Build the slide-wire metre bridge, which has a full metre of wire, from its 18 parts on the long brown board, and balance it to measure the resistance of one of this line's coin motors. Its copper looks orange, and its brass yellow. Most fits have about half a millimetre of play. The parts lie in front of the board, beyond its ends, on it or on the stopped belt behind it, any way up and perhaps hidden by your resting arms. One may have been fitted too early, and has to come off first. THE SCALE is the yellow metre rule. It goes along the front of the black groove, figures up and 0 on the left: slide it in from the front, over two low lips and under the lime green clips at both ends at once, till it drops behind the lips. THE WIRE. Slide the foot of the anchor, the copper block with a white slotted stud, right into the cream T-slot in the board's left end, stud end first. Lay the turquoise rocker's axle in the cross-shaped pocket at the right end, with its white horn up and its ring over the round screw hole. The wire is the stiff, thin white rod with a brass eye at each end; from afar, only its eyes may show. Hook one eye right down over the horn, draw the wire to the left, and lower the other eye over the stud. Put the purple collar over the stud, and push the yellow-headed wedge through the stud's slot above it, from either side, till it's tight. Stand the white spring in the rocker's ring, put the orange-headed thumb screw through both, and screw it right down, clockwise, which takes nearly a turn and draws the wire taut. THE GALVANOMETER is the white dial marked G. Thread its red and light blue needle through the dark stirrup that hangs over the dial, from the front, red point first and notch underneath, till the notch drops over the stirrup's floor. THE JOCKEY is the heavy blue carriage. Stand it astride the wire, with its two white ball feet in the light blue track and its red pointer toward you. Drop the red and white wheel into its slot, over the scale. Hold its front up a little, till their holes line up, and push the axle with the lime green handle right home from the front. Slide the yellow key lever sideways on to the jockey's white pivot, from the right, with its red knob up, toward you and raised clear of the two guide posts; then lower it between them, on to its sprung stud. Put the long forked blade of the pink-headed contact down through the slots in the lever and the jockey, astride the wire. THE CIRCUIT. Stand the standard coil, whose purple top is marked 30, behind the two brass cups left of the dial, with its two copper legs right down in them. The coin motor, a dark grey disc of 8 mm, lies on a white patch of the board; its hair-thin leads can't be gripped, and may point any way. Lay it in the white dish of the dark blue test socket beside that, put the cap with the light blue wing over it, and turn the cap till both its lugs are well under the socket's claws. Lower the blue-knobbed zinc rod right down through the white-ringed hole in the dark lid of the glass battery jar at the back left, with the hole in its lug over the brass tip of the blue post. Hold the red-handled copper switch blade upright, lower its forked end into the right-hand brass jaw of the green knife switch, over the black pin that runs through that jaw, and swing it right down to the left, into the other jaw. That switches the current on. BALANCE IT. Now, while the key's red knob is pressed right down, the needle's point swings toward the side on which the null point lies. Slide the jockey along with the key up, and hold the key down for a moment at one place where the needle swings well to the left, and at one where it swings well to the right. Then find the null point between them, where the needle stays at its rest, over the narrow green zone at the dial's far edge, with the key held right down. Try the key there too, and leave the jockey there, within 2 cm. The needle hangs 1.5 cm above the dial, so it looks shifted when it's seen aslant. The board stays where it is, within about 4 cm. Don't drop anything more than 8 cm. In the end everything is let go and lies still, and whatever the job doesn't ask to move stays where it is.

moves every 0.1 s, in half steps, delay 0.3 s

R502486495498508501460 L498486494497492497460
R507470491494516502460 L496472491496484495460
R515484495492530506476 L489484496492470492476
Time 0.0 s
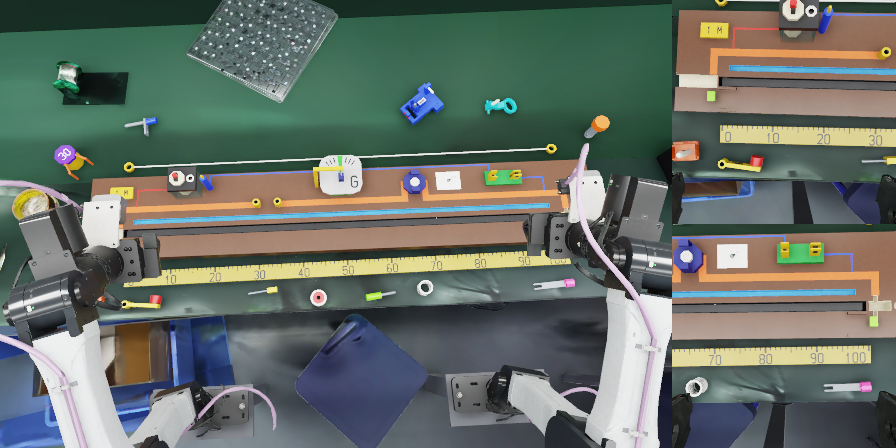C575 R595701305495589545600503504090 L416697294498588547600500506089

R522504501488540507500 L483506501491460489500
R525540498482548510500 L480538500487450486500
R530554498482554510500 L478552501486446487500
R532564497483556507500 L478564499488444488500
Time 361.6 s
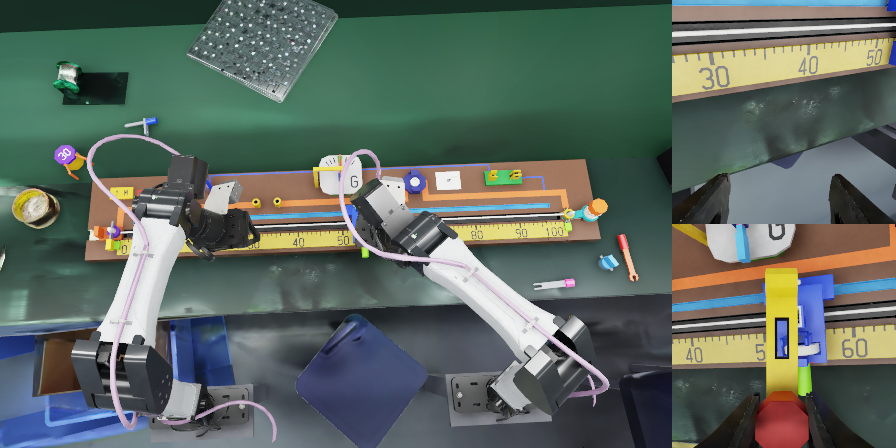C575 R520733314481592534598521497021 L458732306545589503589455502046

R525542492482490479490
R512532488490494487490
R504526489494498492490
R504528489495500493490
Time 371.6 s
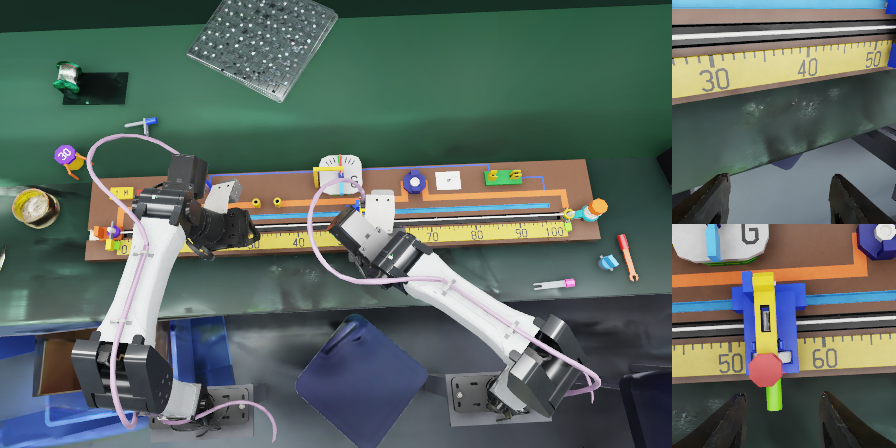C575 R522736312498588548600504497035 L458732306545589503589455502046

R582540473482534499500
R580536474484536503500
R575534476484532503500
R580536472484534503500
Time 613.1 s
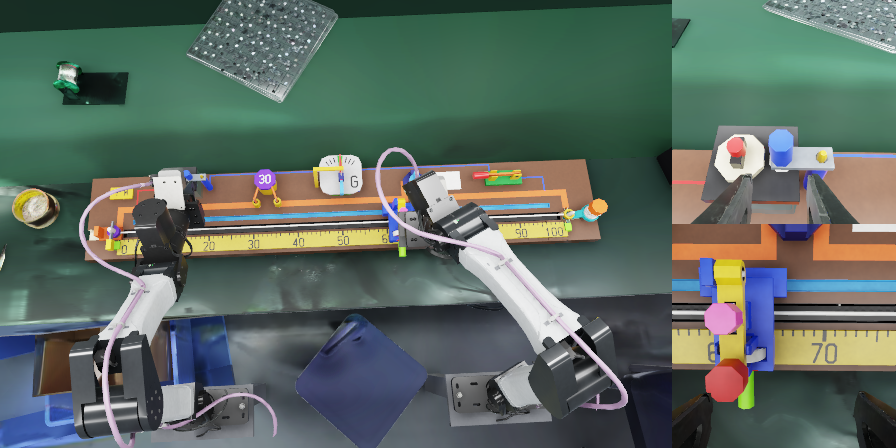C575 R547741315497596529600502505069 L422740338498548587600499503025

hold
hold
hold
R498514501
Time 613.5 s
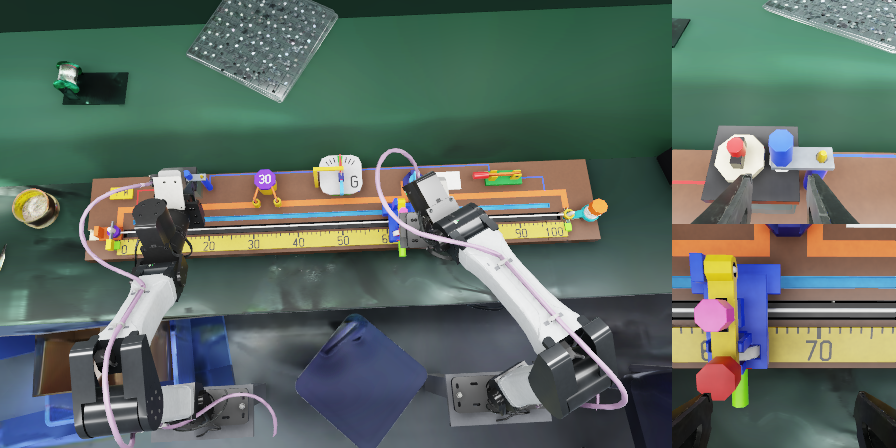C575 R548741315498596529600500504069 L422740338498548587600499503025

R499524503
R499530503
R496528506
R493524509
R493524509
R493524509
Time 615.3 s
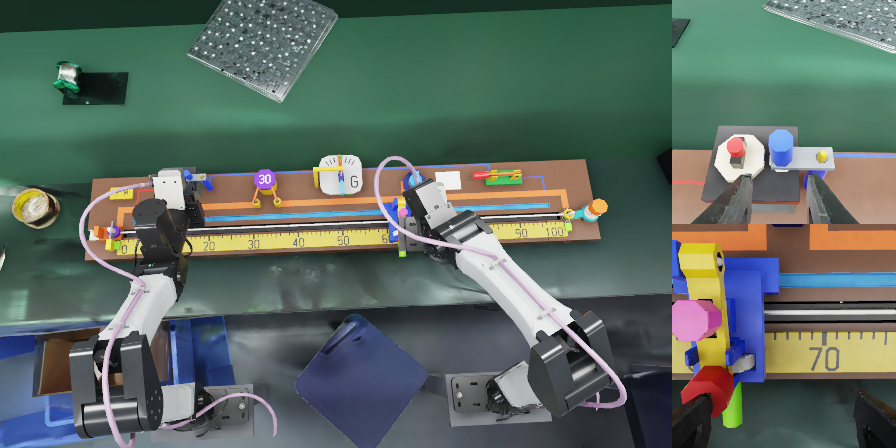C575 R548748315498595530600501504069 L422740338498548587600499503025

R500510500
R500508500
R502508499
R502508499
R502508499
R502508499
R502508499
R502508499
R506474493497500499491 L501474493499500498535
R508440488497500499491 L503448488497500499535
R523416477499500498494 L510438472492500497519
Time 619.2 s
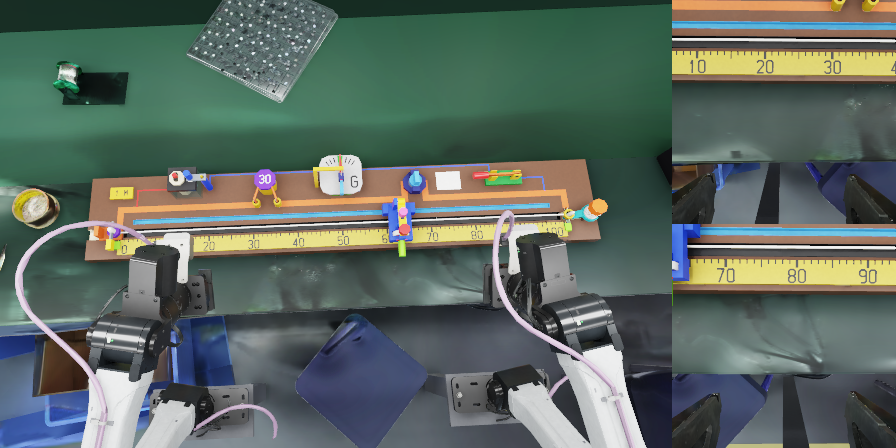C575 R578719289497591542600501505061 L438714284502589546600496503059

L496524480491496504500
L496524480491496504500
L495516485493496505500
L494510487495496504500
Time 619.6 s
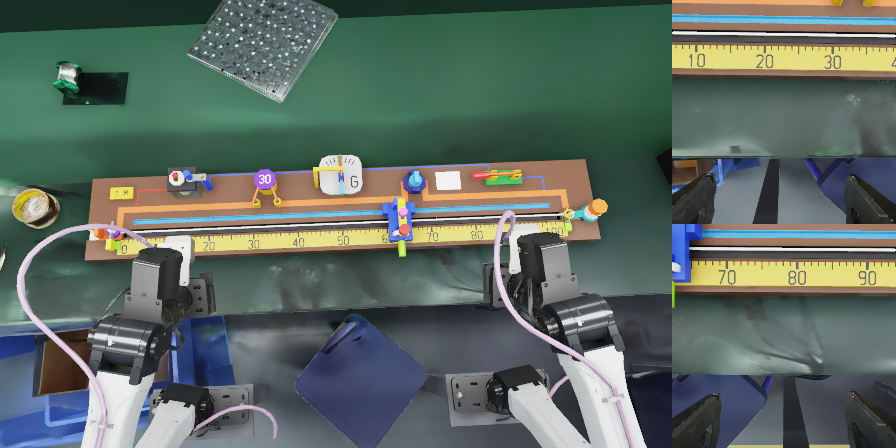C575 R578719289497591542600501505061 L438715282502589545600496504059

L494510487497496503500
L493508488
L493508488
L494504492
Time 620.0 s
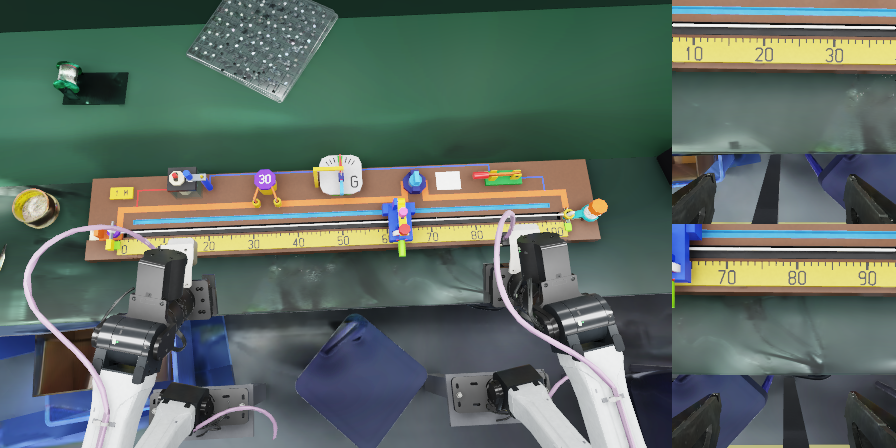C575 R578719289497591542600501505061 L438716282501590543600496504059

L496506491
L499506492
L499504494
hold
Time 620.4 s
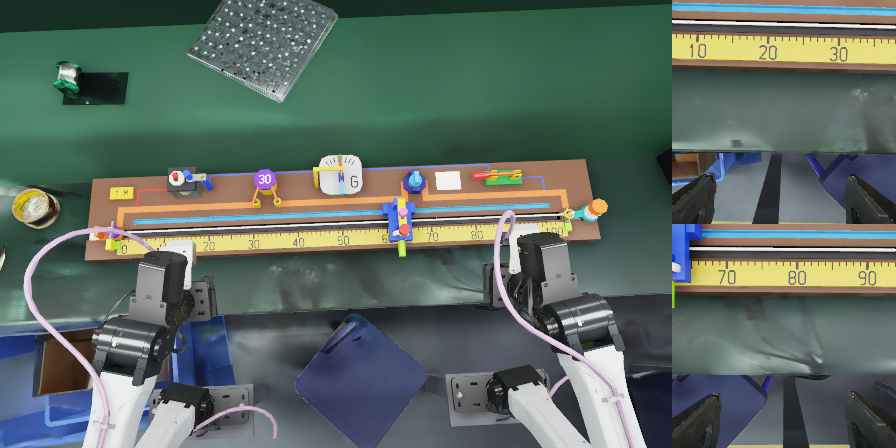C575 R578719289497591542600501505061 L438717281500590543600497506059

hold
hold
hold
hold
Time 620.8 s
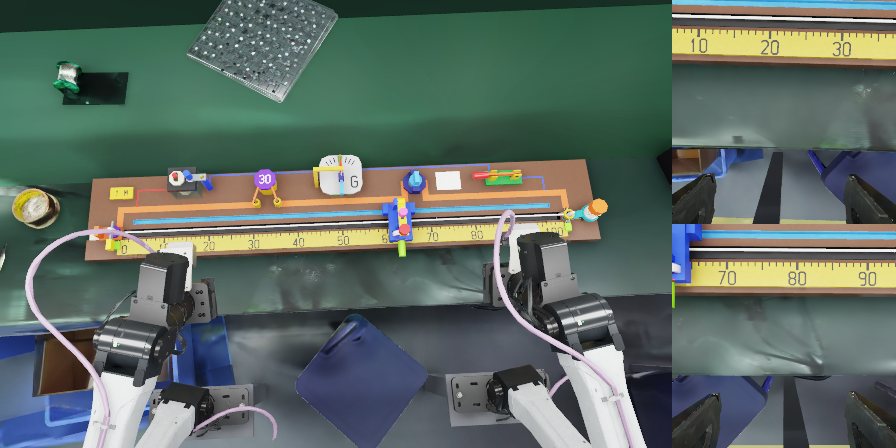C575 R578719289497590542600501505061 L438718280499591542600498506059

R492478497503500497474
R487458495504500494474
R467480503509500492487
R454518509513502490500
R447554514512506488500
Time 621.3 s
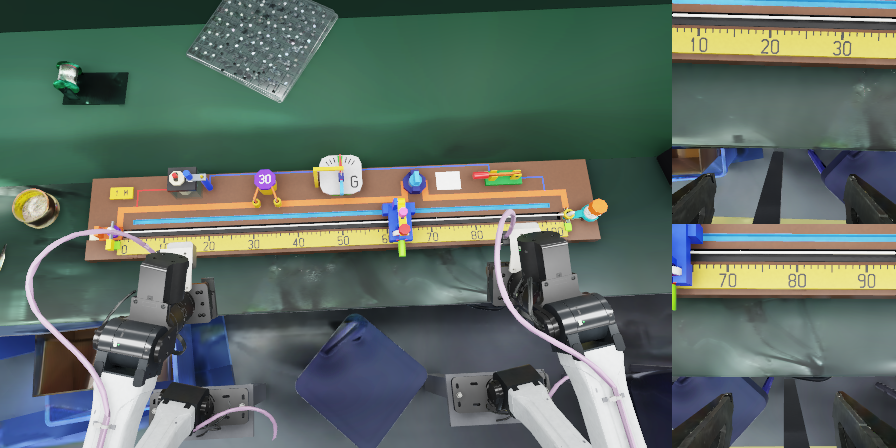C575 R577717290497590544600501505042 L438718280499591542600498506059

R470548515511510491500
R468544522517514495500
R462546523523514497500
R448562520524510496500
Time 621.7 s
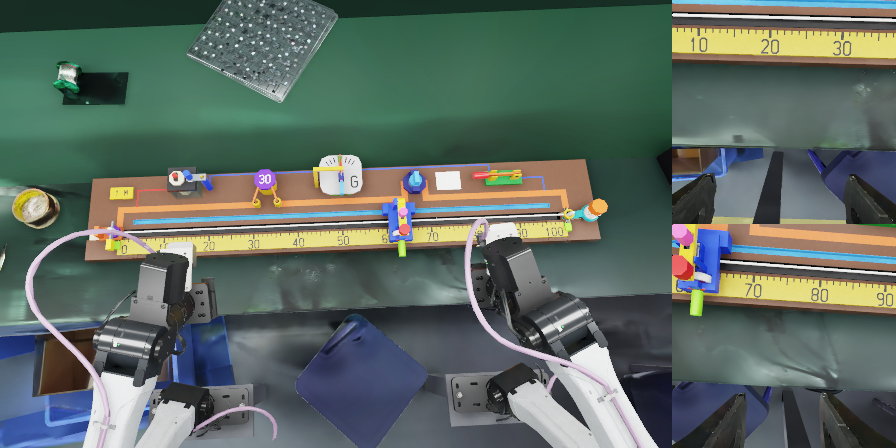C575 R568718290497588548599497511035 L438718280499591542600498506059

R462548518521510498500
R464544522524512500500
R458542525529512503500
R446556521529508503500
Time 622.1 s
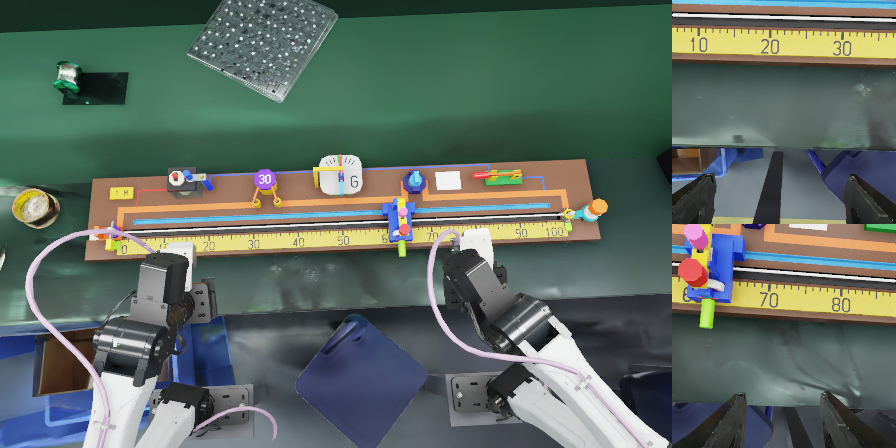C575 R560726292499584554599494510035 L438718280499591542600498506059

R462542518522510501500
R461538521525510507500
R456538523528510510500
R455546517527506508500
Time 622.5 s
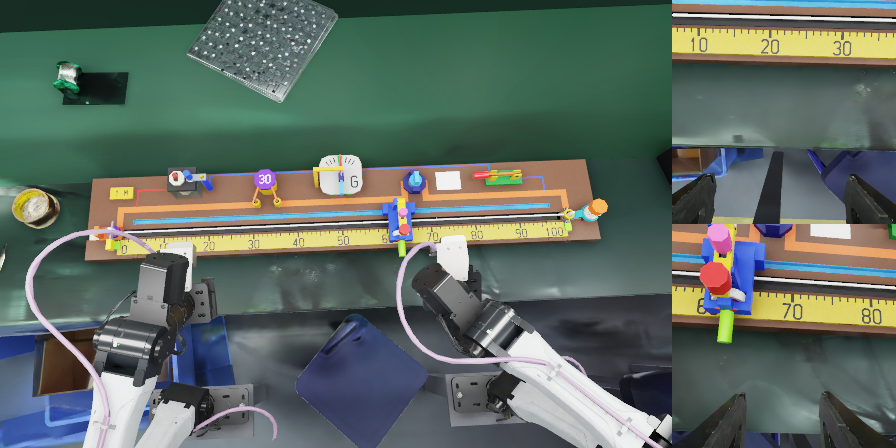C575 R552734294500579562599494509035 L438718280499591542600498506059

R457552516525506507500
R462542518525508509500
R469538518524508509500
R478530514519506509500
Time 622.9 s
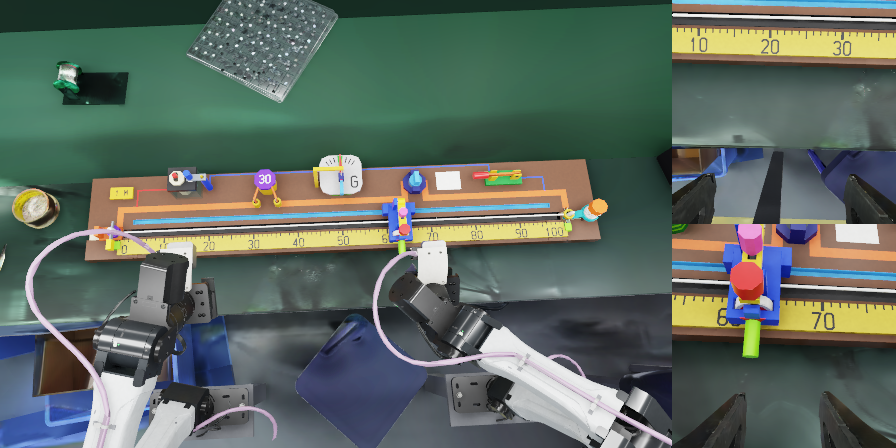C575 R545742296498573568600496507035 L438718280499591542600498506059

R490524513516506506500
R498522512512506503500
R505526507509504501500
R510526502506504499500
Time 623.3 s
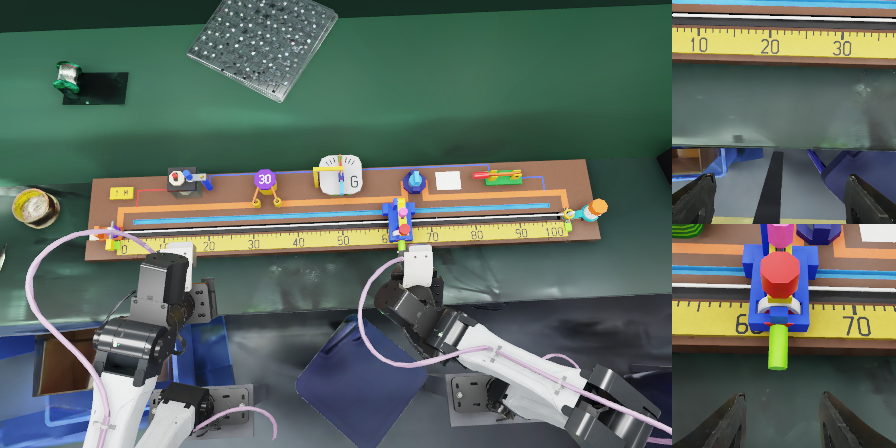C575 R539748298496568574600499506035 L438718280499591542600498506059

R512526502506504498500
R512524503505504496500
R512526503505504496500
R515526500504502494500
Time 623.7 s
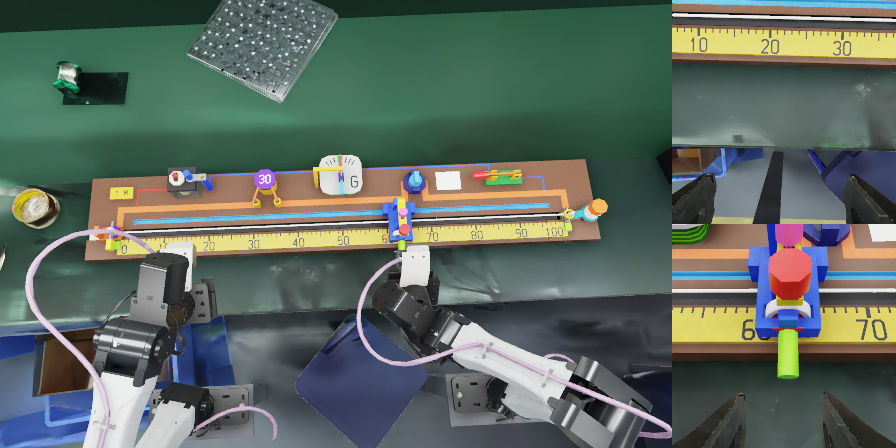C575 R538751299494565576600502505035 L438718280499591542600498506059

R517520499504502494500
R517514499504502494500
R517510499504502494500
R518512497501504493500
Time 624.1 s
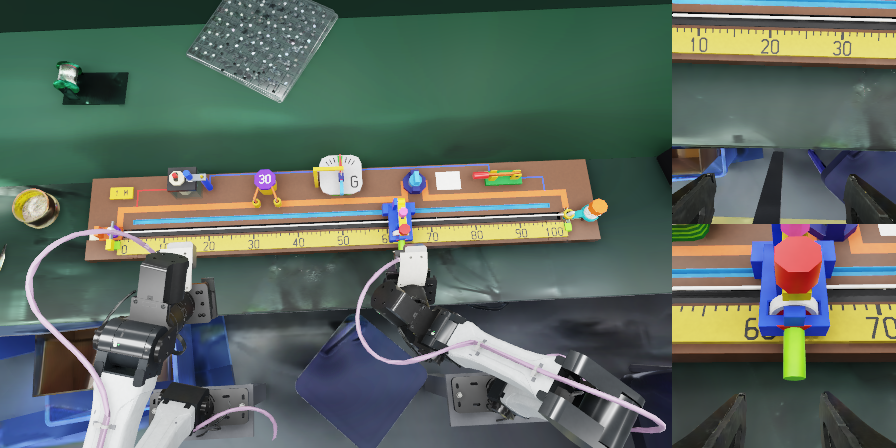C575 R537754300494565576600503506035 L438718280499591542600498506059

R520514496501504491500
R520514496501504491500
R517512495501502493500
R514508496
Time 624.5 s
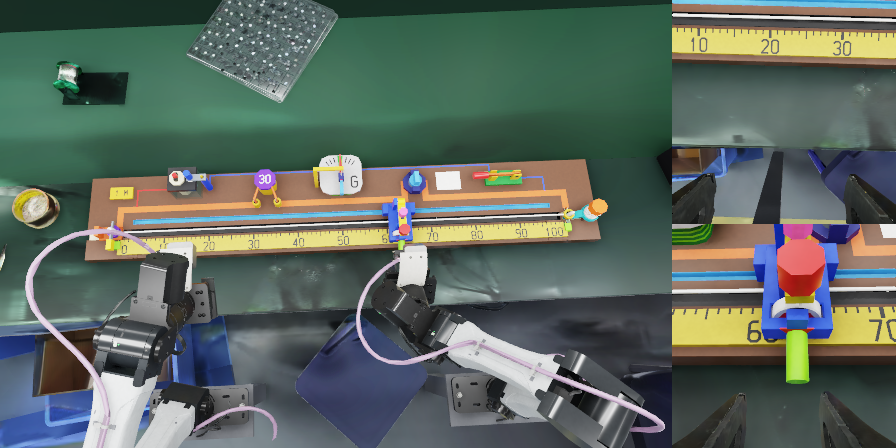C575 R537754300493564577600504506035 L438718280499591542600498506059

R506502499
hold
R496496502
R498496501
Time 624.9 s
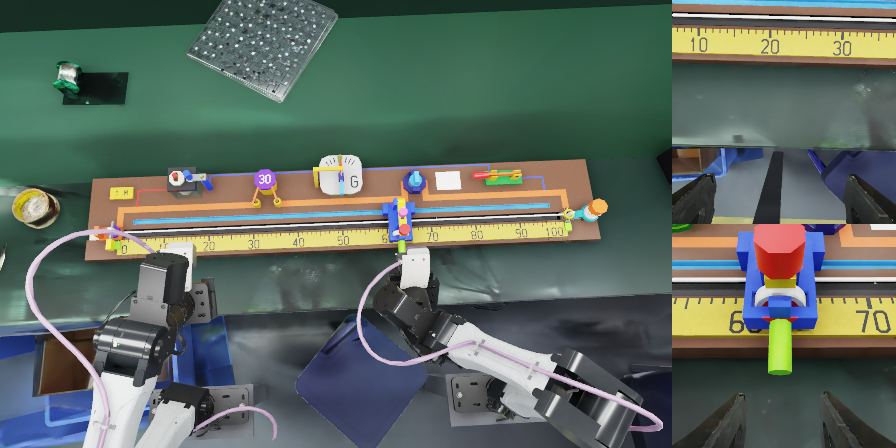C575 R539756300496564577600501504035 L438718280499591542600498506059

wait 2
R497510519498502501500
R494522537
R493532549
R483532551498498505500
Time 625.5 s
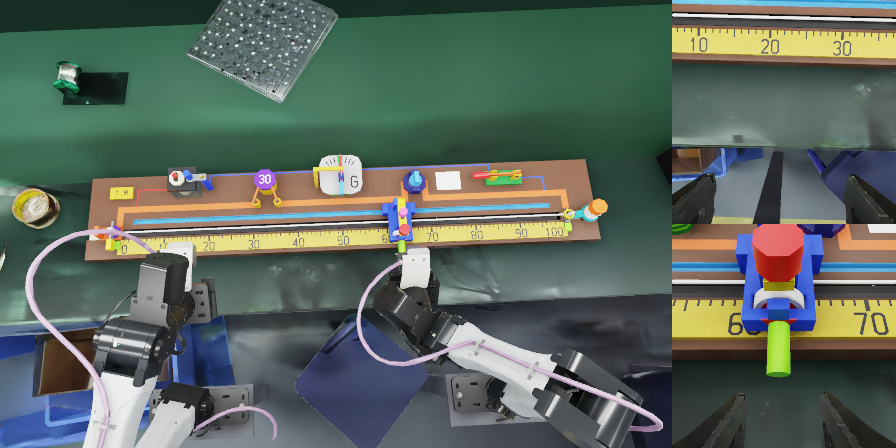C575 R540756300496563577600500504035 L438718280499591542600498506059

R473512538502494510500
R471492534506498515500
R472478527508498514500
R477478523507500512500
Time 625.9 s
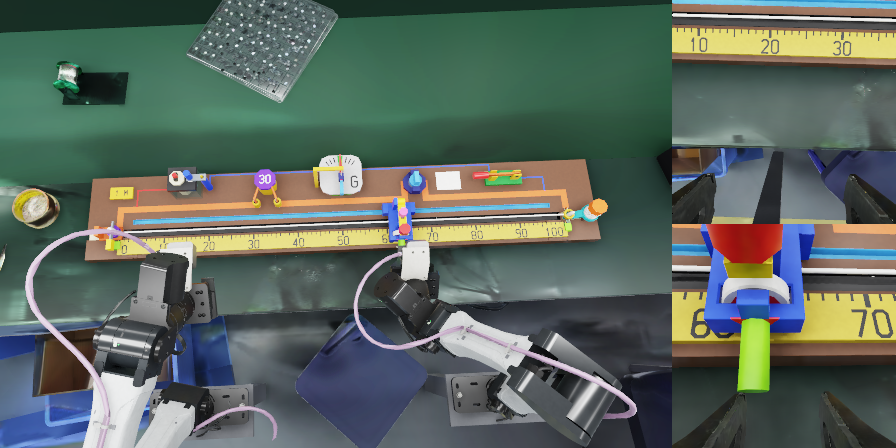C575 R542763304501567574600495503035 L438718280499591542600498506059

R481486512503498507500
R486490508502498506500
R490494507
R493498503
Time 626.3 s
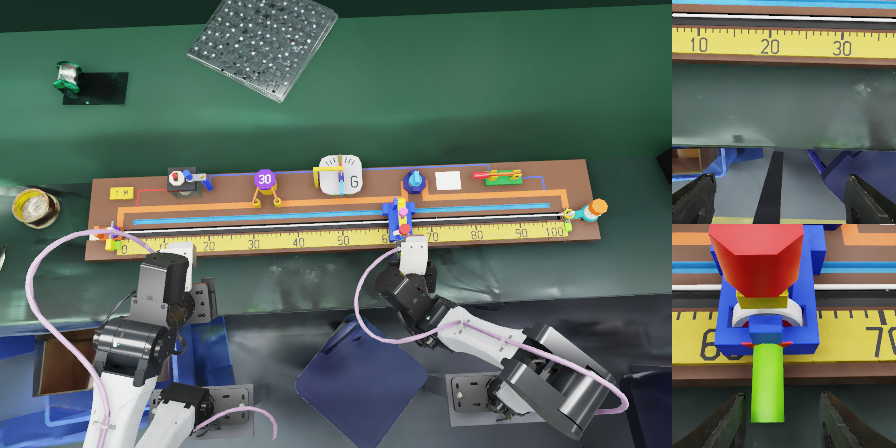C575 R540762307499565576600499503035 L438718280499591542600498506059

R496502500
R496502500
hold
hold
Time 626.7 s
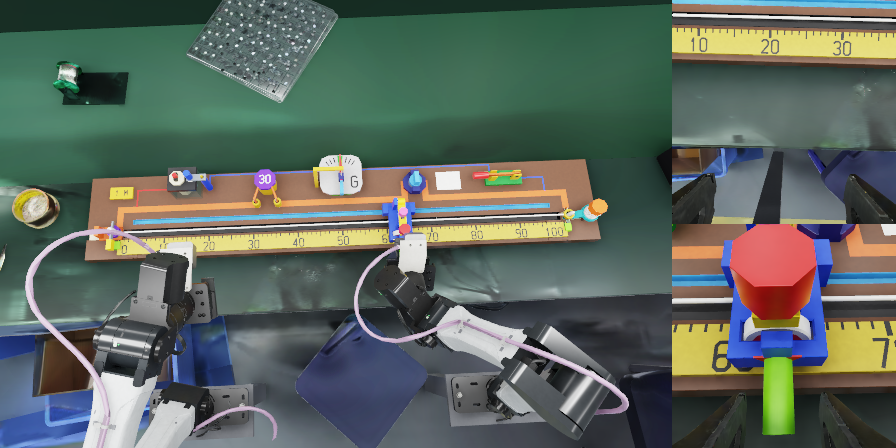C575 R539761308497563577600501503035 L438718280499591542600498506059

hold
hold
hold
hold
